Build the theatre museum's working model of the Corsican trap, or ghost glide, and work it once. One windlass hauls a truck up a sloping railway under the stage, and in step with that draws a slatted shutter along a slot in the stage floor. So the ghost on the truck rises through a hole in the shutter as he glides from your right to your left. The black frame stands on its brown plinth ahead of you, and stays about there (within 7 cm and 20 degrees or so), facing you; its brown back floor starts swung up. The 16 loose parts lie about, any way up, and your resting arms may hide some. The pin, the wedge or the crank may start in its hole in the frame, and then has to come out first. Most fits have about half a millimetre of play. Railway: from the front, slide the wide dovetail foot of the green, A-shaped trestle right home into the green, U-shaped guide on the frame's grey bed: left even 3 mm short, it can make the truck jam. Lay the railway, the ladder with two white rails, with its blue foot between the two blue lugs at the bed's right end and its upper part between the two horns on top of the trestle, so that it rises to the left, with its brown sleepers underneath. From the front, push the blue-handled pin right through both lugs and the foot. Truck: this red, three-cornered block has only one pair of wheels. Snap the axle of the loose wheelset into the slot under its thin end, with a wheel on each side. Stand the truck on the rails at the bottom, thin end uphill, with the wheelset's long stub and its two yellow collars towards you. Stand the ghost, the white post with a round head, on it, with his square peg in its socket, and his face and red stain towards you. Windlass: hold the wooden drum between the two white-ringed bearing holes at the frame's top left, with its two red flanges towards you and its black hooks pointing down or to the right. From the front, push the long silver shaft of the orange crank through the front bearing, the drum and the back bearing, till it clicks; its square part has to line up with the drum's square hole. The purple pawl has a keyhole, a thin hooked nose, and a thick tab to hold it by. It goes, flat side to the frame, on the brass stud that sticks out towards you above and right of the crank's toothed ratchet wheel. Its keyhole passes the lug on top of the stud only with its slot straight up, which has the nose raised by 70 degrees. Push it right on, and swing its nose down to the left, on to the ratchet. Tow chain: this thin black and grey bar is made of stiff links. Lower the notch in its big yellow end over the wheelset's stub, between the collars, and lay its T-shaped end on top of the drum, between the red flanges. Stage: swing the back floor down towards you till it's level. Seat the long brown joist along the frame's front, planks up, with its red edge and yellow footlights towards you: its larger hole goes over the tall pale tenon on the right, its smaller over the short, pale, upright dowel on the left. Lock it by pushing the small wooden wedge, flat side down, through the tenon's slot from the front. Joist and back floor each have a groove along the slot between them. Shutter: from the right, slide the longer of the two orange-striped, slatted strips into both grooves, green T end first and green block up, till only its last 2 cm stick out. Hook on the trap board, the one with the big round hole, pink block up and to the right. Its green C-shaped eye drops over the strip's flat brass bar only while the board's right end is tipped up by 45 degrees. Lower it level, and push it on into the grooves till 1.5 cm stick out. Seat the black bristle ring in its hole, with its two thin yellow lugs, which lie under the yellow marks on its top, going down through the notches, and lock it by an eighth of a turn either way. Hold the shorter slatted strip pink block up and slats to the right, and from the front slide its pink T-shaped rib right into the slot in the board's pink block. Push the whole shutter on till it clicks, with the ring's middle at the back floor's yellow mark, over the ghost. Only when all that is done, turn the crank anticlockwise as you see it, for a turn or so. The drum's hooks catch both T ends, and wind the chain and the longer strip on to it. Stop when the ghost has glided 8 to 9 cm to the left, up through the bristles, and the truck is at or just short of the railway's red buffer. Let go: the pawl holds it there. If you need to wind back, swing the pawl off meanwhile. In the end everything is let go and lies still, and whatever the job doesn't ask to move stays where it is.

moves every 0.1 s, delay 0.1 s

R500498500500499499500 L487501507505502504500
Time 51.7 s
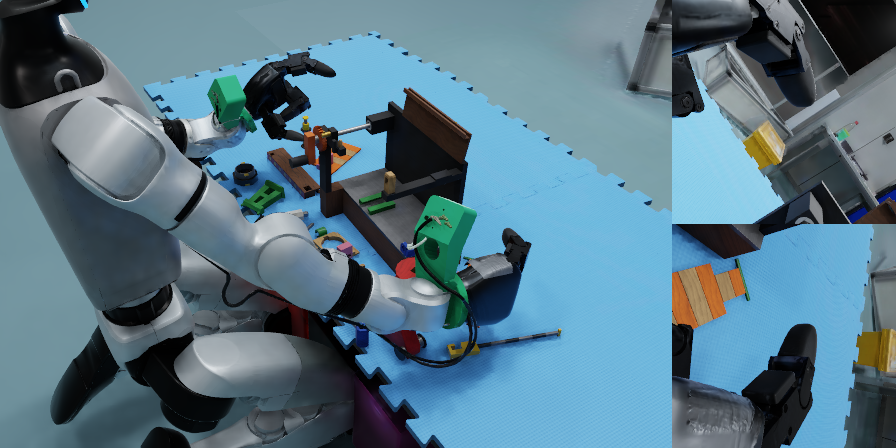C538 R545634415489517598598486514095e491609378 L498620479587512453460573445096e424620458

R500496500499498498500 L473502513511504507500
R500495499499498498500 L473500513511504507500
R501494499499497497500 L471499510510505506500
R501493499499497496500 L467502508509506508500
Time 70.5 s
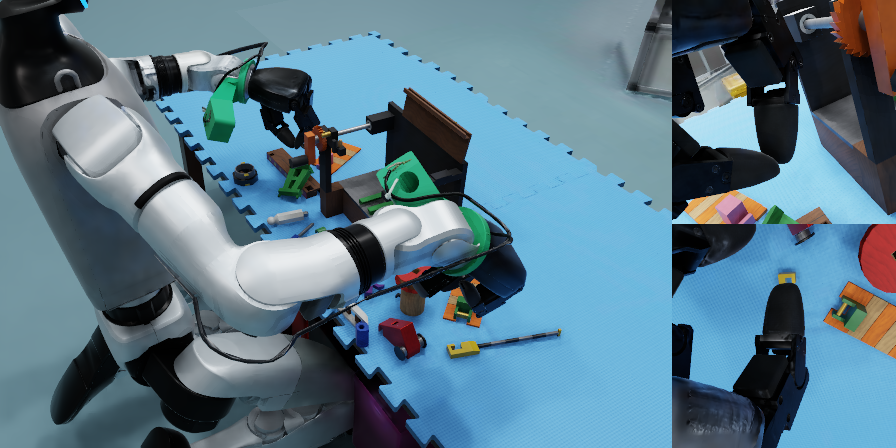C538 R531631388459591507574529561030e489595351 L490638479523597493415524546000e422608474

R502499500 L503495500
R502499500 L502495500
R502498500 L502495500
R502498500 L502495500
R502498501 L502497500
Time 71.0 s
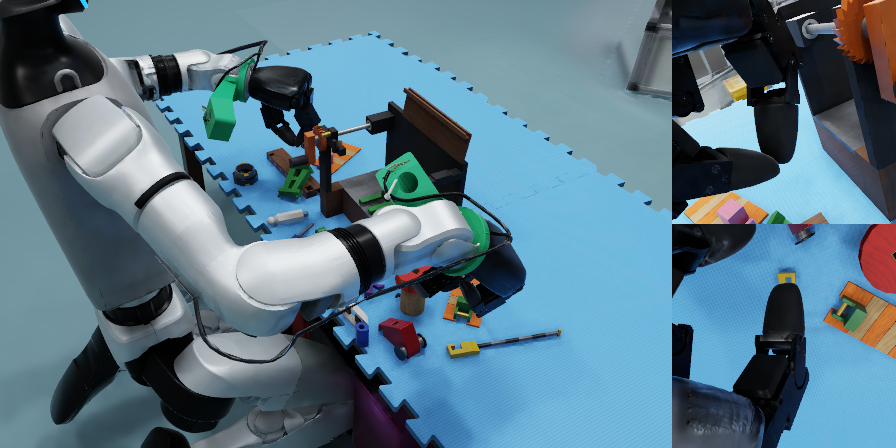C538 R531631388459591507574528561030e490595351 L490637479524597493415525546000e422608474

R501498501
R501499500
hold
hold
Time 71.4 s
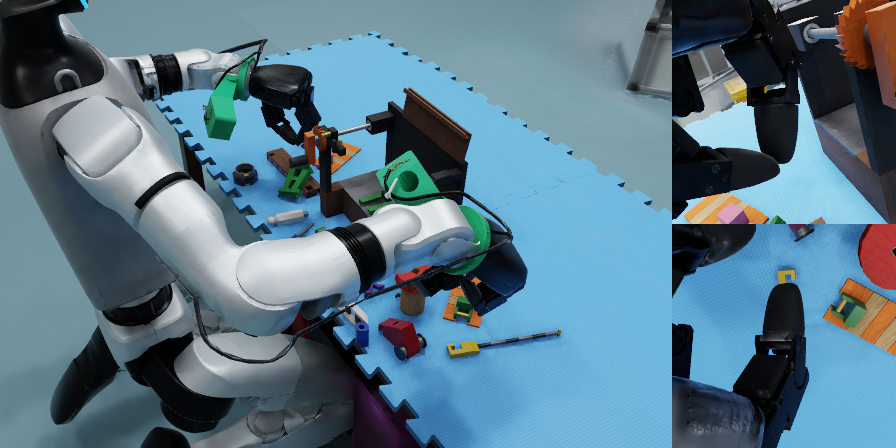C538 R532631388460591508574528561030e489594350 L491637479525597492415525546000e422608474

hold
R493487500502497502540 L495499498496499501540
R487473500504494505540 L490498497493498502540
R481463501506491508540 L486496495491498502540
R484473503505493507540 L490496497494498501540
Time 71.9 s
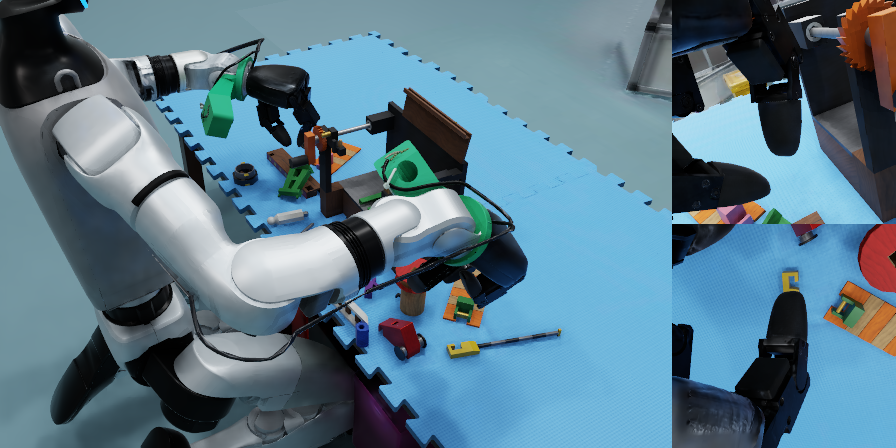C538 R529624388456590508570529565055e489592349 L488636478523596487413526542024e420608474

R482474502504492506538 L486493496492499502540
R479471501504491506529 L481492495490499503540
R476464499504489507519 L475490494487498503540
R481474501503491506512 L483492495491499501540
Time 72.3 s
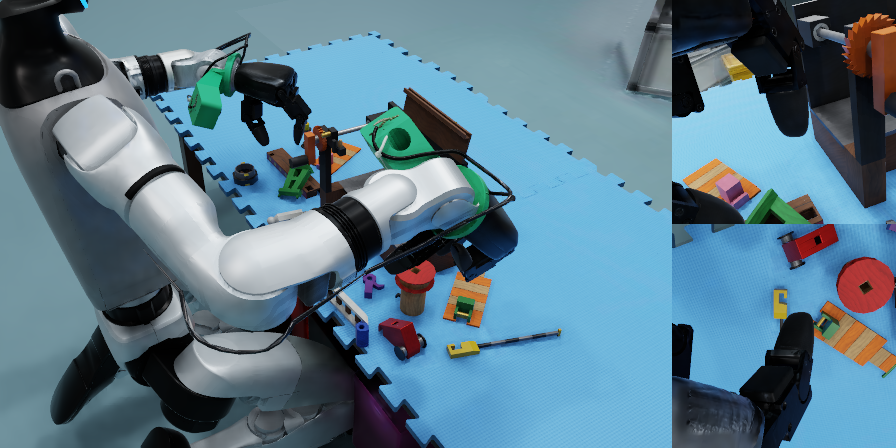C538 R523614387450586506562530573084e488587346 L482634477519595476411527537061e415608473

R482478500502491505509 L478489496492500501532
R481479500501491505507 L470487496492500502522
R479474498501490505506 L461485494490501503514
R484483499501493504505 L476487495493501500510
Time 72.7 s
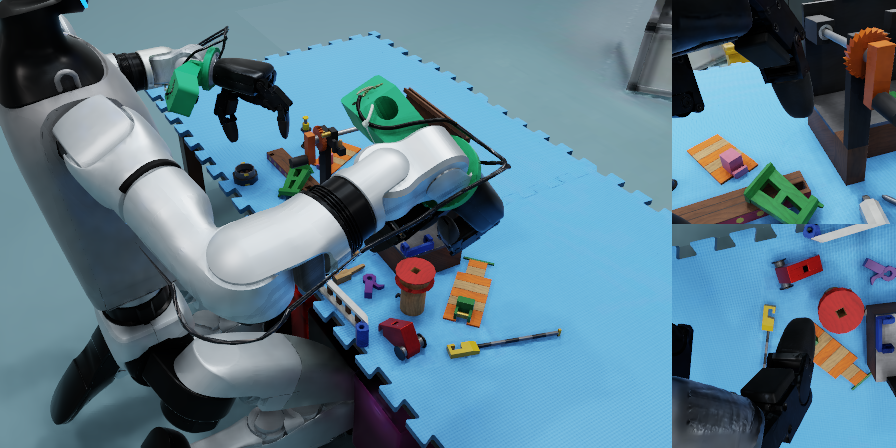C538 R518607387446584502553532578088e487584344 L474632476517593468410528534084e408607473

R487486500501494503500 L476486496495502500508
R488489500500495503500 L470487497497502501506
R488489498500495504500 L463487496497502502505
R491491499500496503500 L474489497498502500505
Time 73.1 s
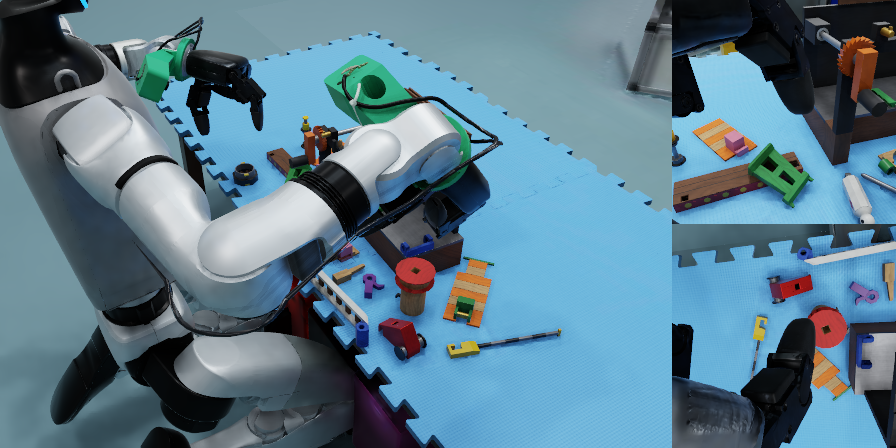C538 R514601387443582498546534582089e486581343 L462627474514591461410528533088e399603472

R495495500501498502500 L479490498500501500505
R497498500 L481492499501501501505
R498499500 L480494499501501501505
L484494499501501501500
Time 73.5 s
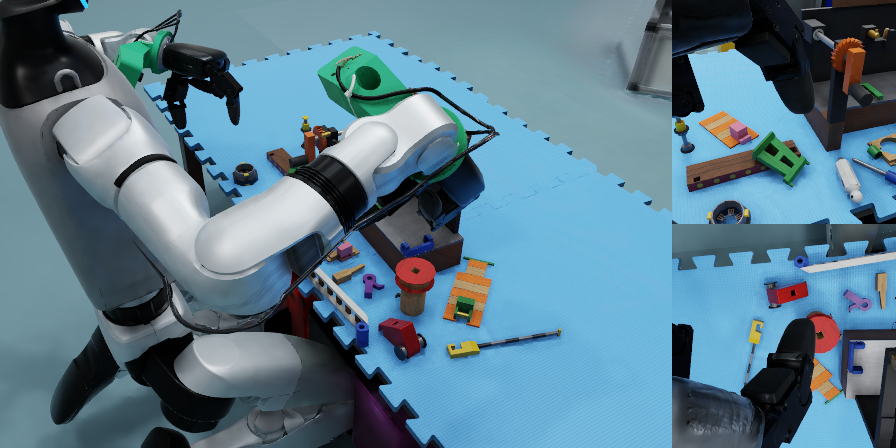C538 R513600387442582497544534583089e486580343 L455625474513591461410527535088e393599471

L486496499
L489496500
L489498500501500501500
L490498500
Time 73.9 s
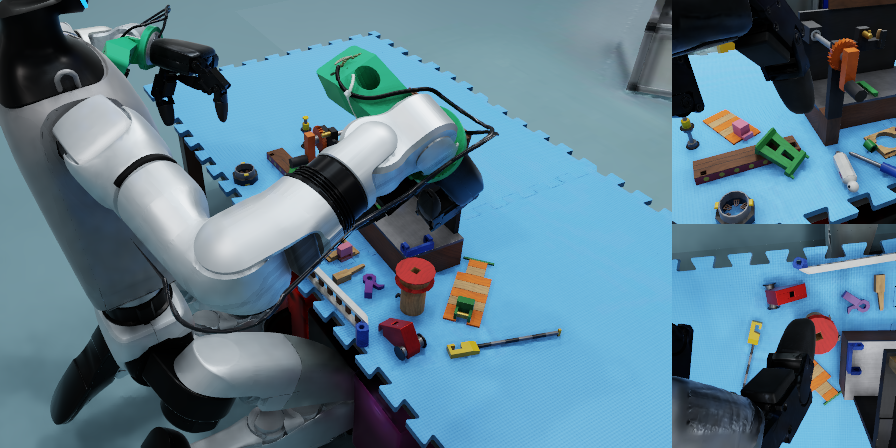C538 R512600387442581497544534583089e486580343 L451623473512592462410527536089e390597470

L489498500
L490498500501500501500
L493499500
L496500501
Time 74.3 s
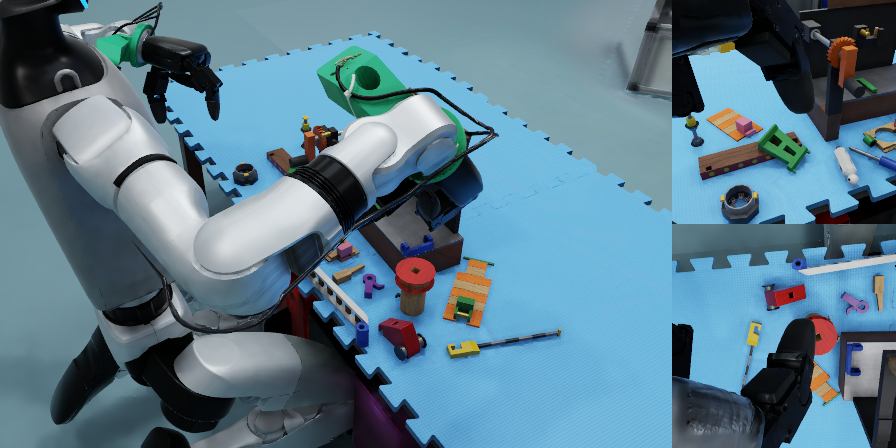C538 R512600387442581497544534583089e486580343 L448622473512592463411526536089e388596469

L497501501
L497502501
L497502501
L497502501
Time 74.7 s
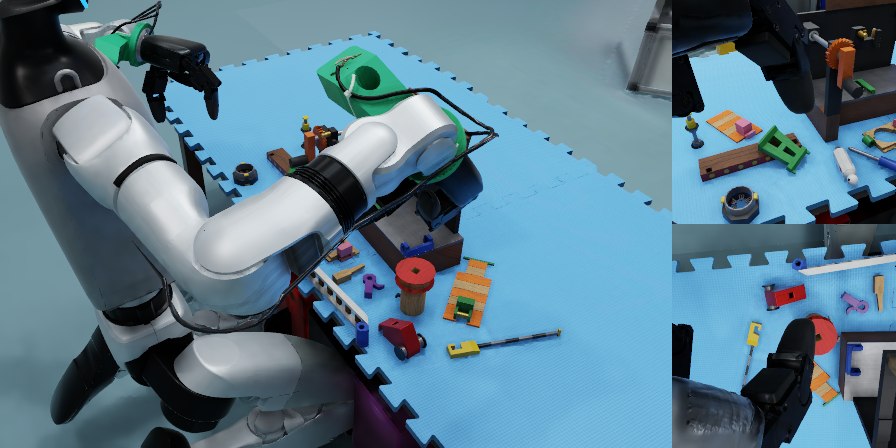C538 R512600387442581497544534583089e486580343 L448622473511592463411526537089e388595469

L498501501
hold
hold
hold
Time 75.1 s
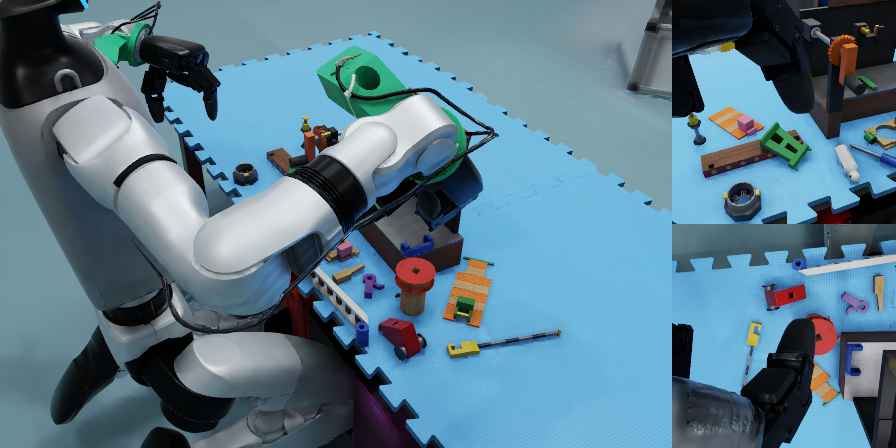C538 R512600387442581497544534583089e486581343 L448622474511592463410525536089e388595469

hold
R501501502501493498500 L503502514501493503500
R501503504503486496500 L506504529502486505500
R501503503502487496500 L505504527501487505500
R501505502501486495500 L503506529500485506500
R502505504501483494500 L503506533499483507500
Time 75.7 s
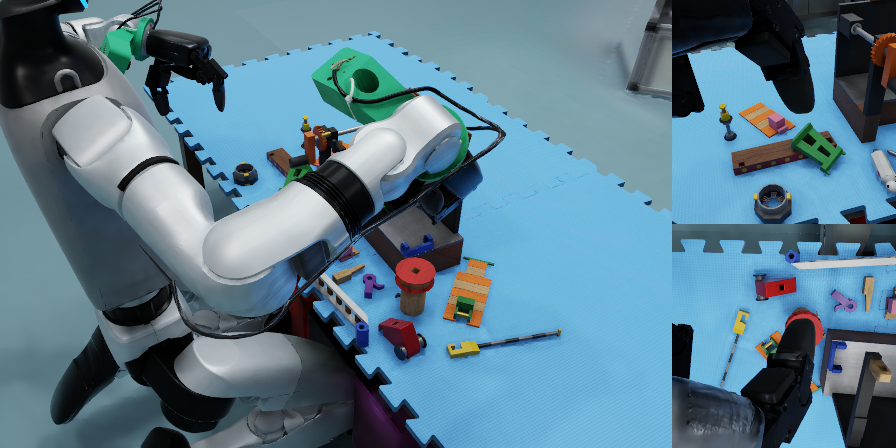C538 R513600388446584493533529590089e488583345 L450623482512593466405521524089e390595471

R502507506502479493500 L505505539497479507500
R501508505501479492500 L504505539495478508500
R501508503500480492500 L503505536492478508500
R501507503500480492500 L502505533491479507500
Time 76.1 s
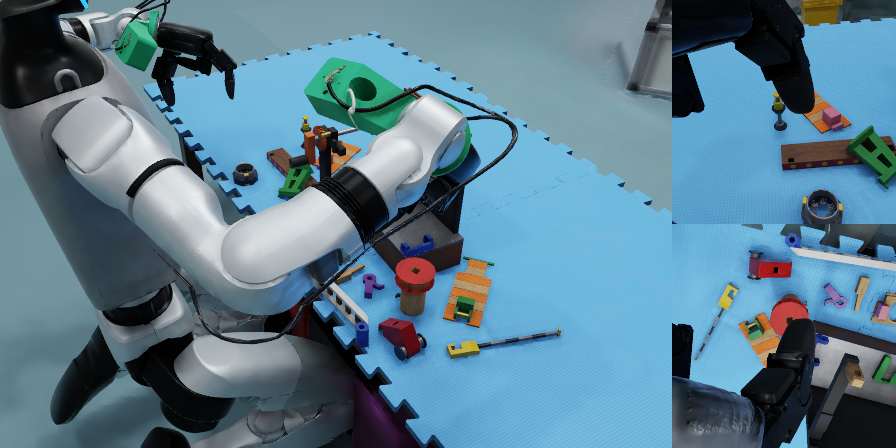C538 R514602389456588484514524596089e490586348 L452624495513593465401514499089e393594473

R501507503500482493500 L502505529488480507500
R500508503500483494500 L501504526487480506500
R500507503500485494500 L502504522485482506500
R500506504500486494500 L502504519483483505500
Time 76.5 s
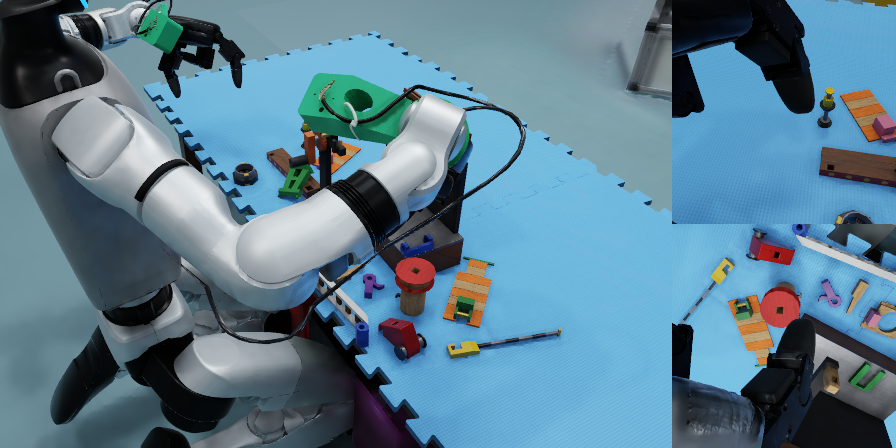C538 R515604390466592478497522597089e492588351 L453625504516588456403505475089e398595476

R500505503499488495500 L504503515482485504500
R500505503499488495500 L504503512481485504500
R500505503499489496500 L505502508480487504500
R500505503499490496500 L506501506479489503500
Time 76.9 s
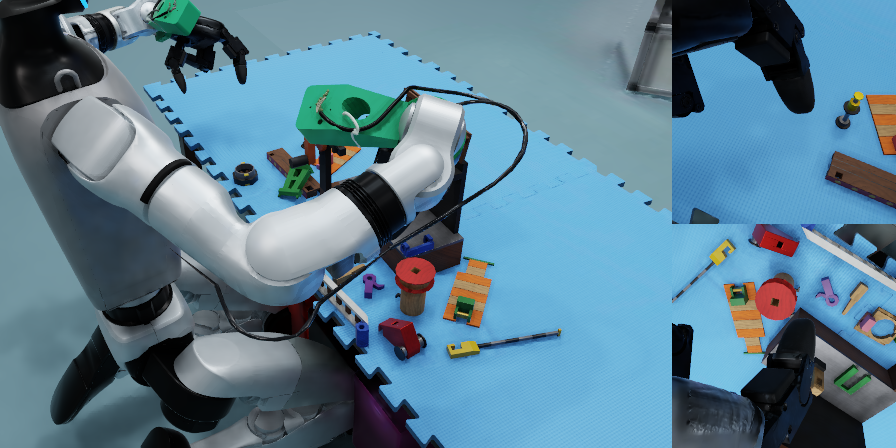C538 R515606391475593474486523596089e494589354 L455625509523577441409495458089e404596478

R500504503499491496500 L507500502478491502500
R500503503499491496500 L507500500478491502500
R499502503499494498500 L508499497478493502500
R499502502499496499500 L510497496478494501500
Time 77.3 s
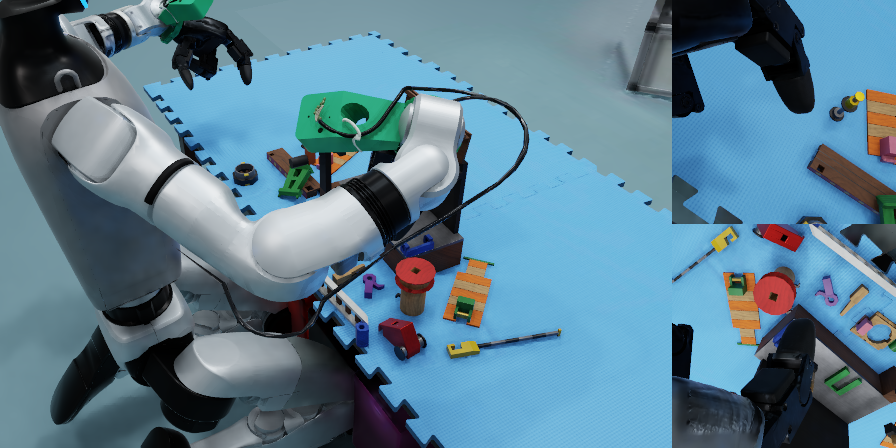C538 R516607391480594473480523595089e494589355 L458625510529563427414483452089e410596479

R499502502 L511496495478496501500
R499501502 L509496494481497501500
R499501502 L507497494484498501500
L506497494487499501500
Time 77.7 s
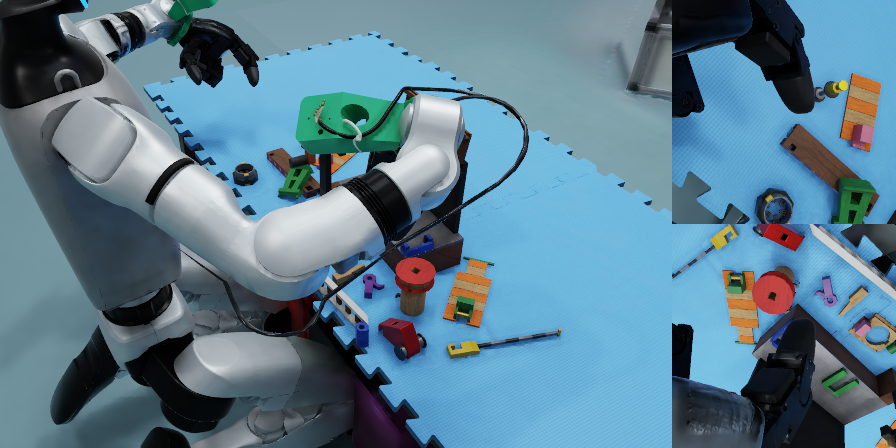C538 R516607392481594472479524595089e495589356 L461623509534543417417472452089e415596481

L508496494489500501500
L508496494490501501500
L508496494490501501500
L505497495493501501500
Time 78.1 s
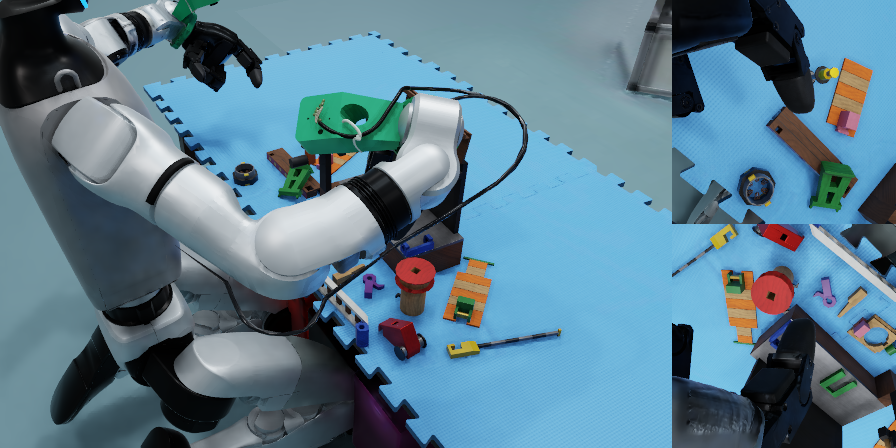C538 R516607392481594471478524594089e495589356 L464622507536530412418465454089e418596481

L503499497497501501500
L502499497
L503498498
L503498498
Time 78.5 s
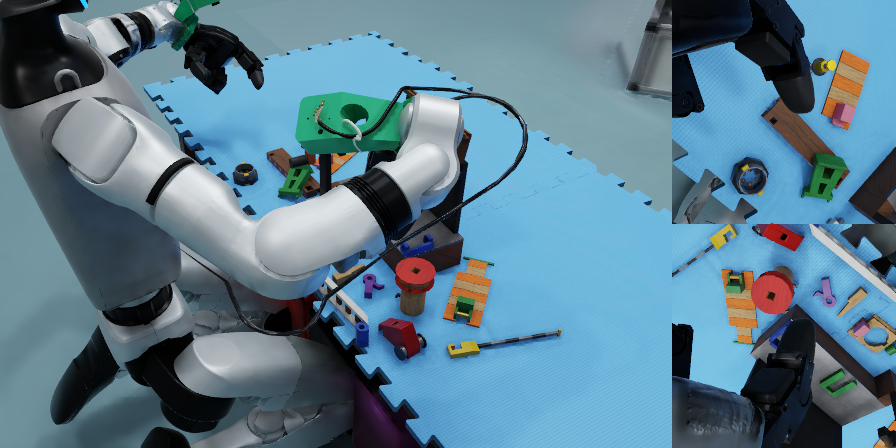C538 R515607392481594471478524594089e495589356 L464622506537527411419463455089e419595481

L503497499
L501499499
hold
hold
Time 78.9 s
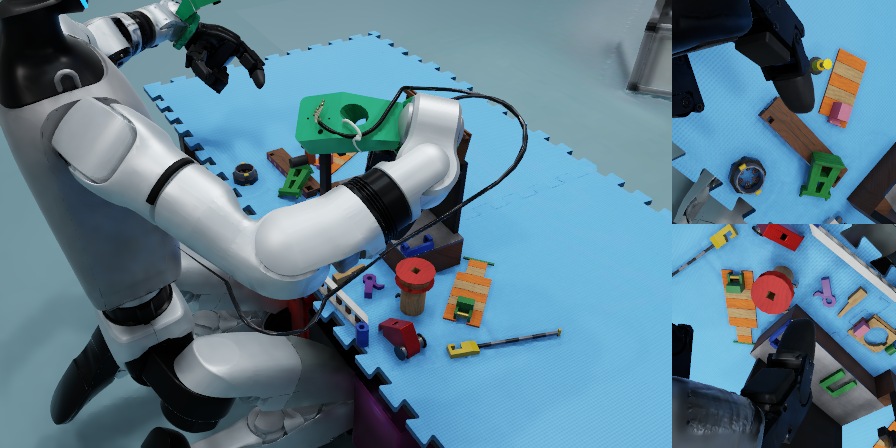C538 R515607392481594471478524594089e495589356 L464622506536527411418463456089e419595481

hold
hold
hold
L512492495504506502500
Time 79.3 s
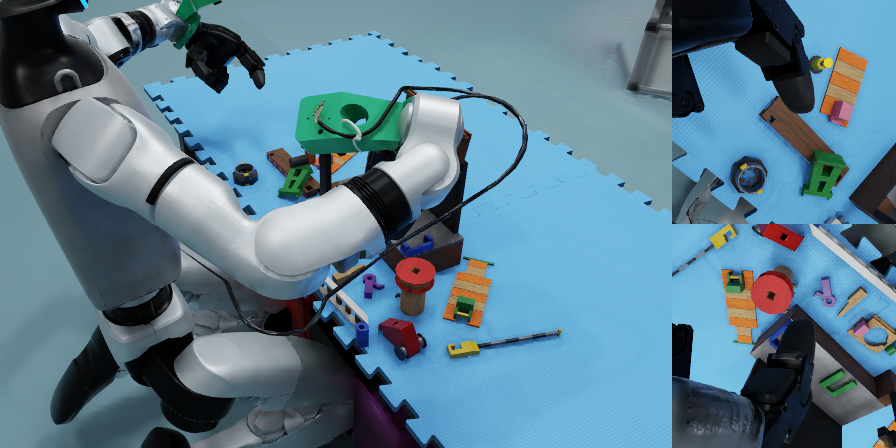C538 R515607392481594471478524594089e495589356 L464622506536528411418463456089e420595481

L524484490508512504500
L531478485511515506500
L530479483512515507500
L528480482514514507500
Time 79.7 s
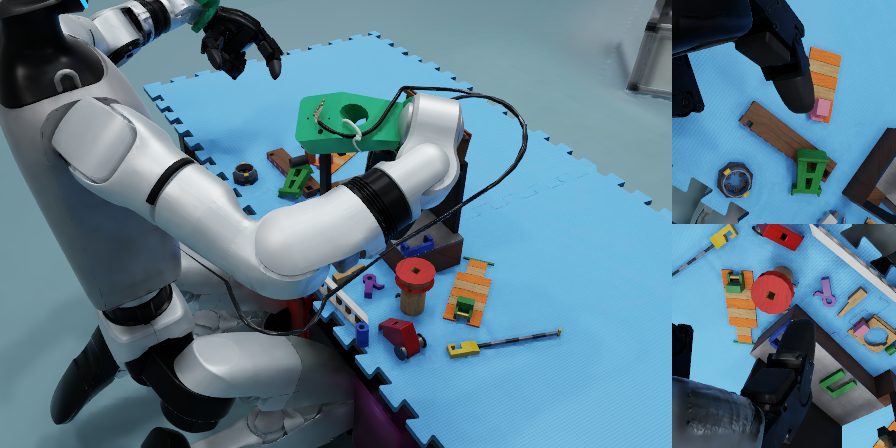C538 R515607392481594471478524594089e495589356 L474614502520540410414464465089e425591482

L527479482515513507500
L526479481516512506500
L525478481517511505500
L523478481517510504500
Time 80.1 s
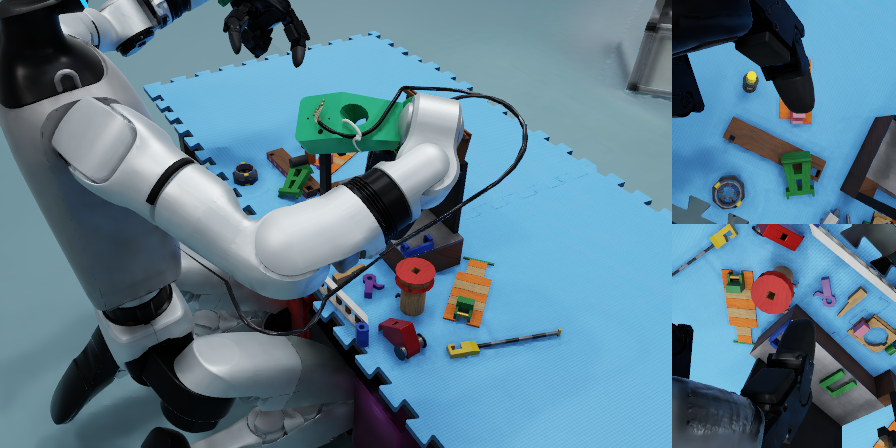C538 R515607392481594471478524594089e495589356 L483606496504557418411465472089e430587482

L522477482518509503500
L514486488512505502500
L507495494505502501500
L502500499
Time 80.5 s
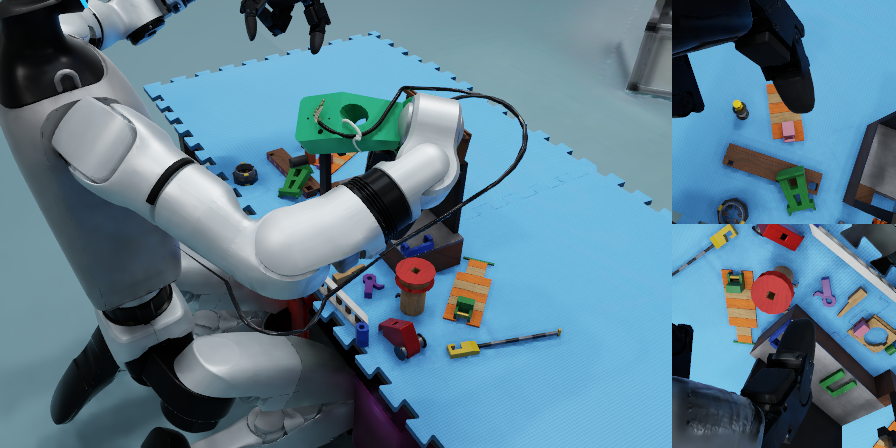C538 R515607392481594471478524594089e495589356 L488600491496569428409467474089e434584482

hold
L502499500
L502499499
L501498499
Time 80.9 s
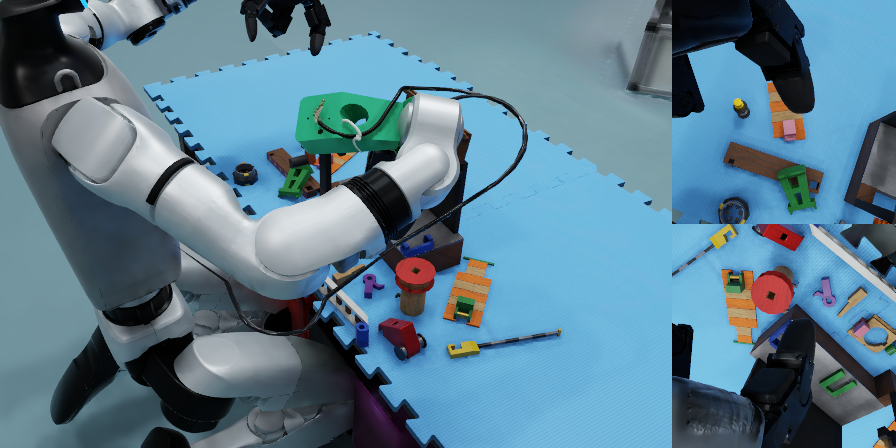C538 R515607392481594471478524594089e495589356 L488600491495569428410466474089e434584482

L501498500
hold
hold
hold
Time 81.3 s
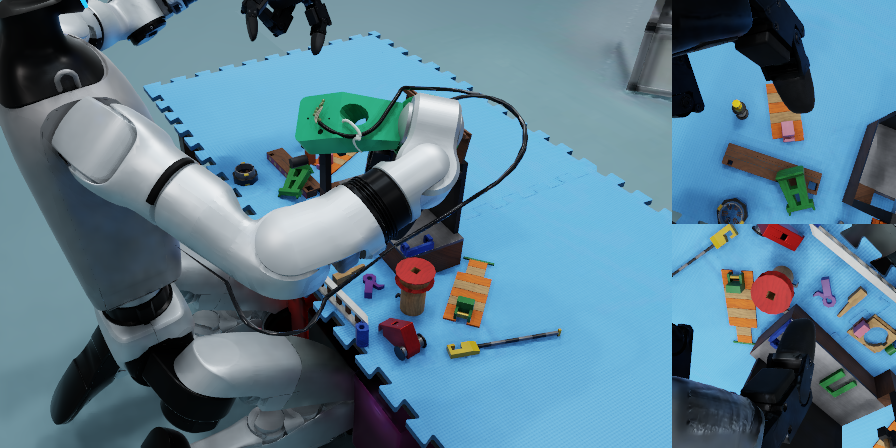C538 R515607392481594471478524594089e495589356 L488600491496569428409467474089e434584482

hold
L502510507508500500460
L505520514516500500460
L506528519522501499466
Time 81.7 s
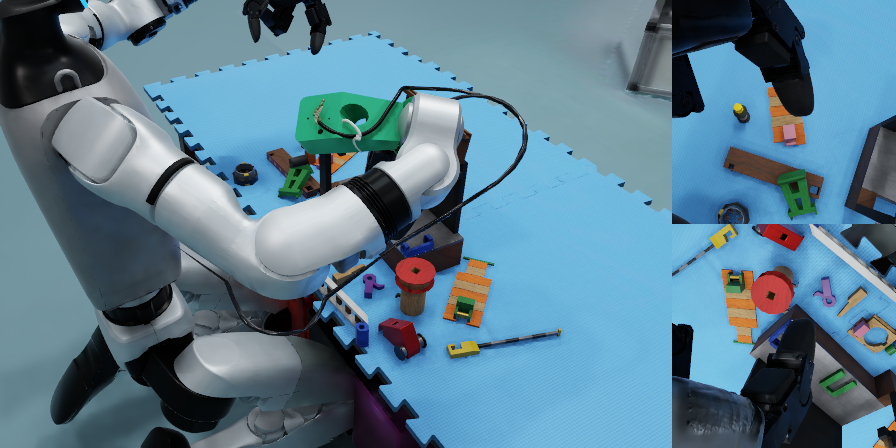C538 R515607392481594471478524594089e495589356 L489602493497574433409470471068e434585482

L506530519523502499482
L506528517523504498492
L506526515523505498500
L506525513522507497500
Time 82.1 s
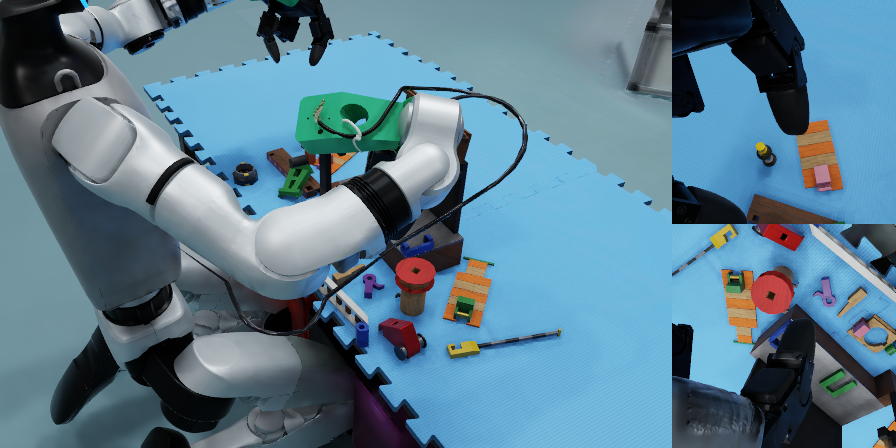C538 R515607392481594471478524594089e495589356 L491612499497589455408480467051e433588481

L506525512522508497500
L506525509521510496500
L506524507520511496500
L505523503519513495500
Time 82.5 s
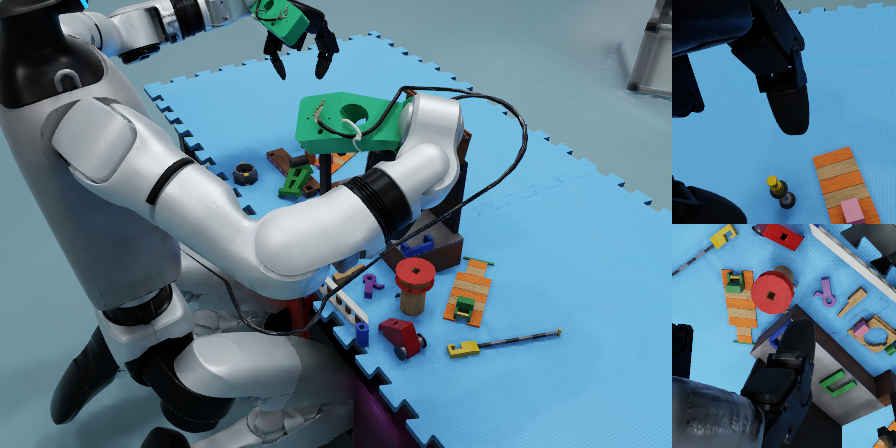C538 R515607392481594471478524594089e495589356 L493621503497598479404492474051e431592481

L505523501518514495500
L504524497516516495500
L504523495515517495500
L502524491513518495500
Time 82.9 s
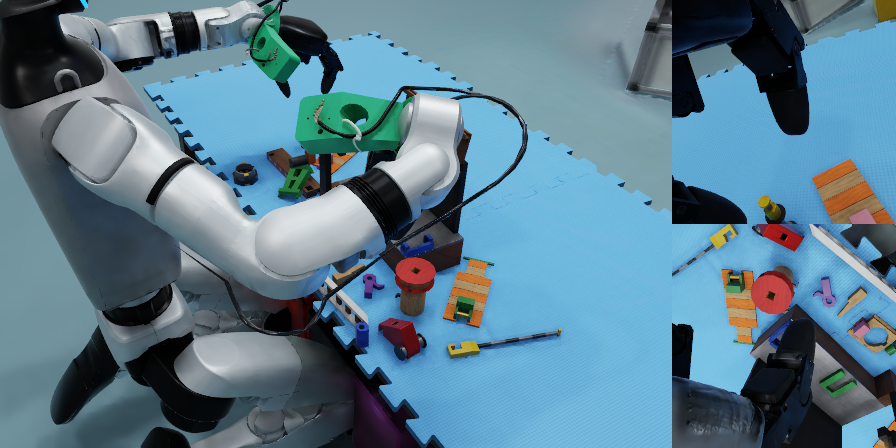C538 R515607392481594471478524594089e495589356 L494629502502600499400502491051e429595480

L501525488512518494500
L499525483510519494500
L498525480508520494500
L496524475506522494500
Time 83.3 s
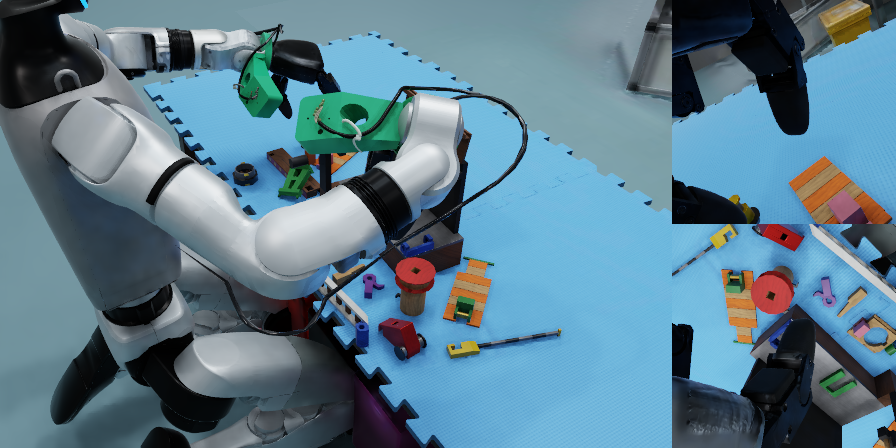C538 R515607392481594471478524594089e495589356 L494637497510599510401508514051e427598479

L494525473504522494500
L491524473501521496500
L491521475500518497500
L492515482499512498500
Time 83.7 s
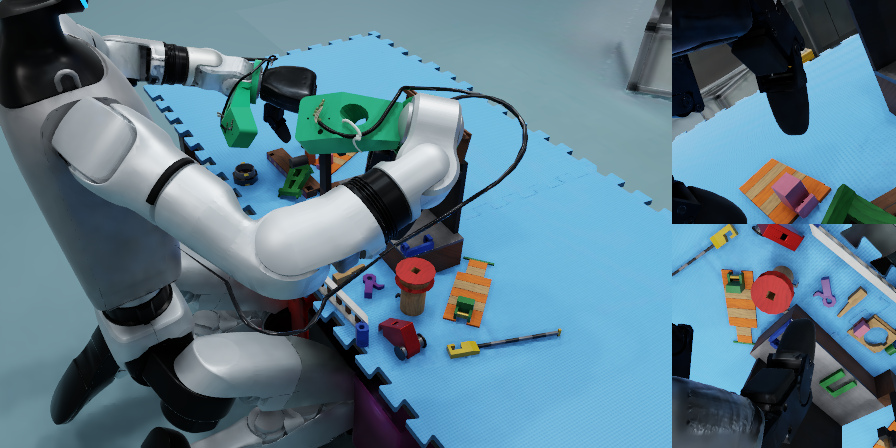C538 R515607392481594471478524594089e495589356 L492644489519598510409513539051e425601478

L493514484498509498500
L493512486498507498500
L493512487498507499500
L493510489498506500500
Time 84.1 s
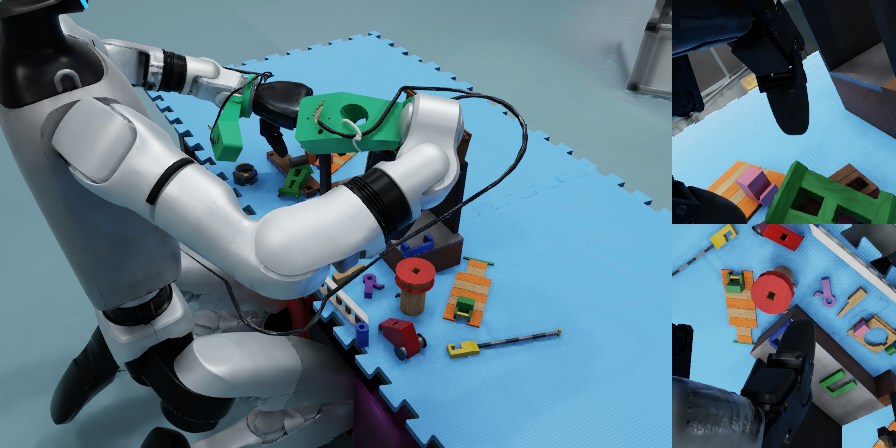C538 R515607392481594471478524594089e495589356 L490648484522597508414516548051e424602478

L494508491498505500500
L494507492498503500500
L493508492497503500500
L494508492497503500500
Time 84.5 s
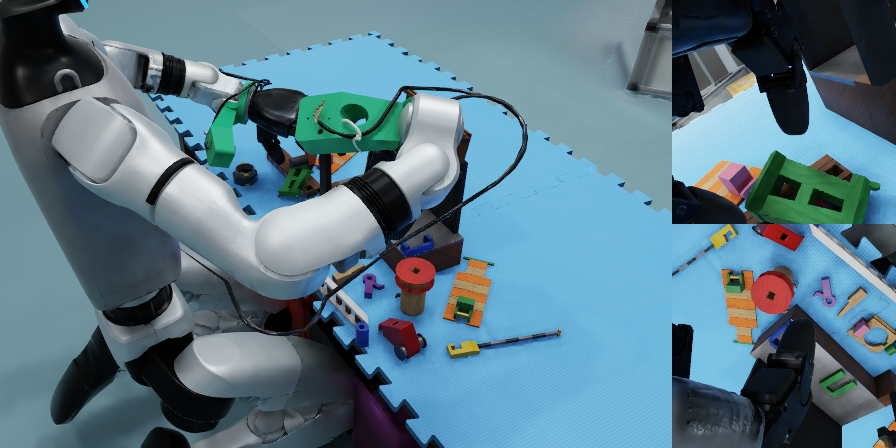C538 R515607392481594471478524594089e495589356 L488649482523597505416517552051e424602477

L494507492497503500500
L495506494
L496504496
L497503497
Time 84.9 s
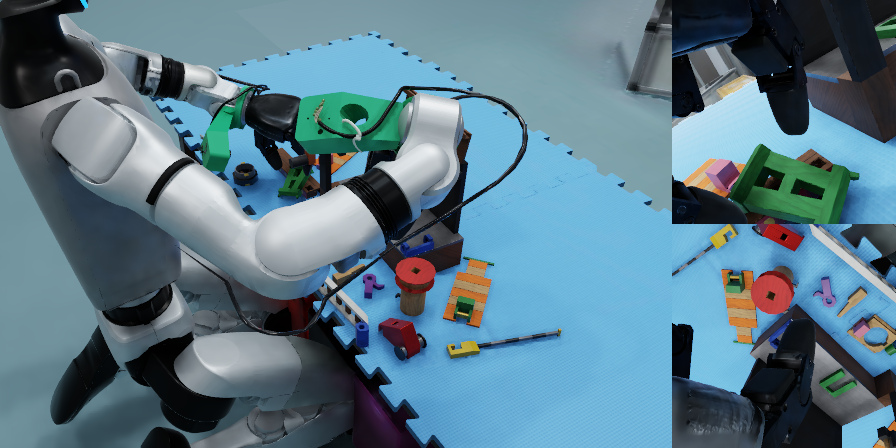C538 R515607392481594471478524594089e495589356 L488650480523597503418518554051e424603477

L497503498
L497503498
L497503499
L498502499
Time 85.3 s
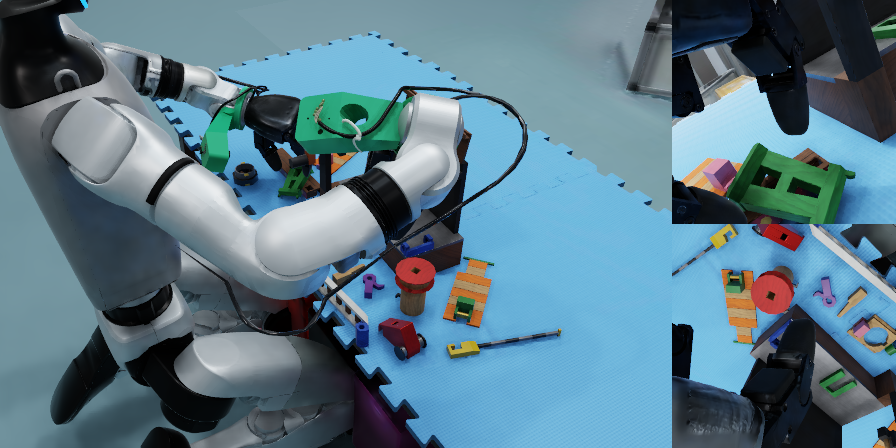C538 R515607392481594471478524594089e495589356 L487651480523597503418518554051e424603477

hold
hold
hold
hold
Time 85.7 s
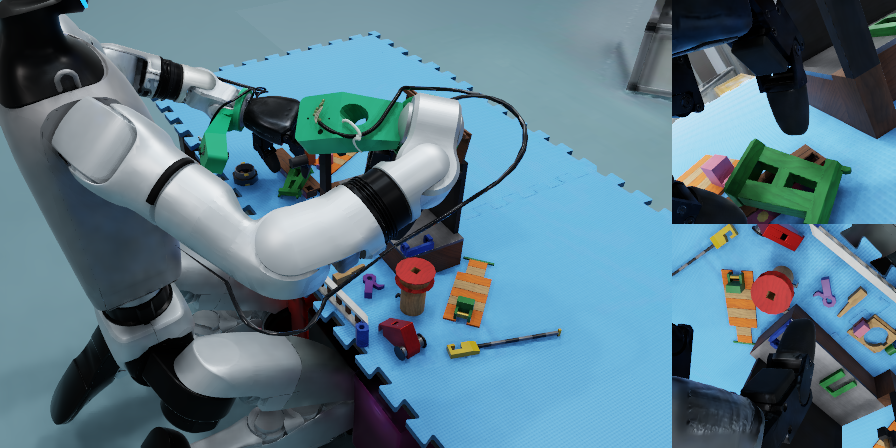C538 R515607392481594471478524594089e495589356 L487651479523597502418518554051e424603477

L502504501
L504508501
L504511502501500500500
L502508502
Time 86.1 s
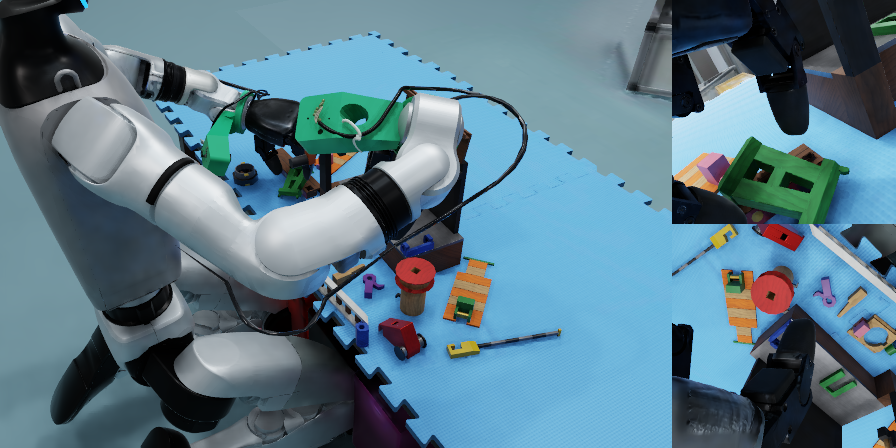C538 R515607392481594471478524594089e495589356 L488653480524597501418519553051e425604476

L501507501
L502507500
L503507500
L502506501502501501489
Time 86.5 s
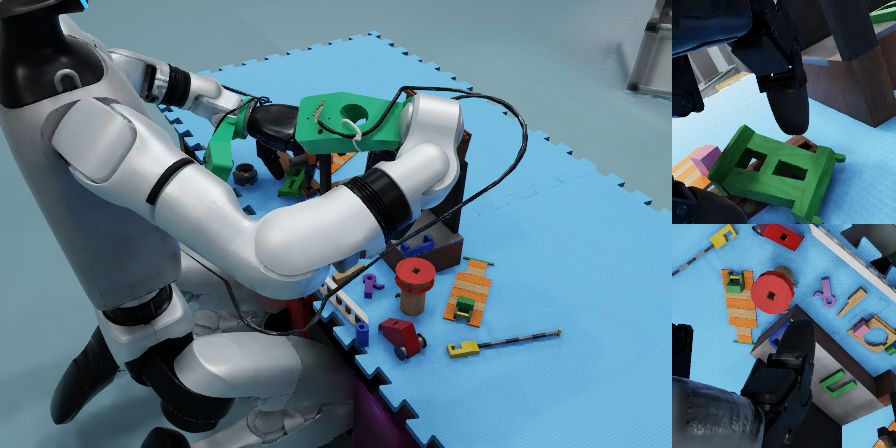C538 R515607392481594471478524594089e495589356 L489655480524597502418519553051e427605475

L501505501502501501489
L501504500501501500491
L501503500
L501502500501501500460
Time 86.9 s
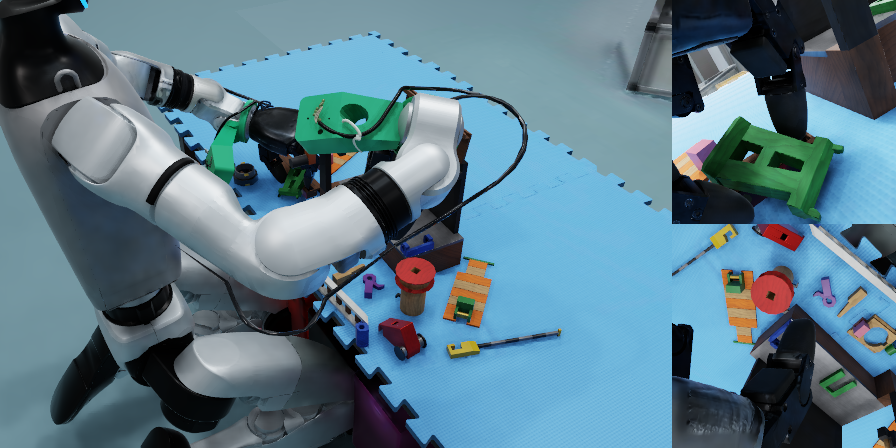C538 R515607392481594471478524594089e495589356 L489657480524597502417519553041e428605475

L501501499501501501461
L501500499501501501470
L501500499501501501470
L501500499501501501470
